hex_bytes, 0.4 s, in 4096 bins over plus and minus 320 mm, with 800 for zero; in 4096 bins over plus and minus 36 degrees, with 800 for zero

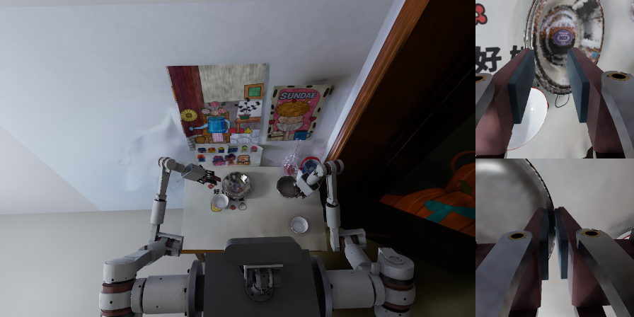R 284 1178 552, -10 99 14, 60 17 -78, 5. L -119 1188 637, 68 73 10, 72 -69 10, 25. Camera 1287, -1 84 55, 100 1 0

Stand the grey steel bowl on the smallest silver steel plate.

7FB7FB7F9800800800FFF7DB7EE8038877C5860A77
